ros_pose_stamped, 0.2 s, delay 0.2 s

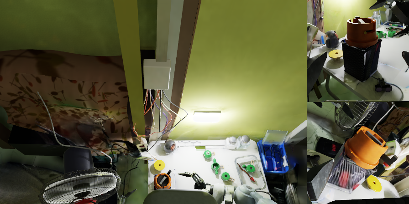R 251 -52 133, 20 96 -17, 78 -5 62, 101. L 189 96 127, 67 -74 -9, -74 -67 0, 101. Camera 15 54 1300, 49 1 -87, 2 -100 0
right_pose: {position: {x: 0.2513, y: -0.0520, z: 0.1333}, orientation: {x: -0.399, y: -0.653, z: -0.607, w: 0.215}}
right_gripper: {position: 0.1010}
left_pose: {position: {x: 0.1889, y: 0.0959, z: 0.1272}, orientation: {x: 0.674, y: -0.300, z: 0.618, w: 0.273}}
left_gripper: {position: 0.1008}

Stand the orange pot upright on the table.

right_pose: {position: {x: 0.2523, y: -0.0519, z: 0.1336}, orientation: {x: -0.258, y: -0.721, z: -0.637, w: 0.087}}
right_gripper: {position: 0.1011}
left_gripper: {position: 0.1013}
